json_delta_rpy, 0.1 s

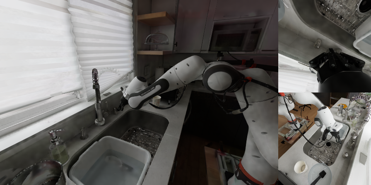R 805 -90 106, 60 -6 -80, -32 90 -31, 0. Camera 328 534 548, 40 -84 -36, -90 -43 0

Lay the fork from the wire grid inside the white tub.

{"arm": {"position": {"x": -20.1, "y": 1.1, "z": -10.2}, "rotation": {"roll": 2.3, "pitch": 3.4, "yaw": -6.2}}}
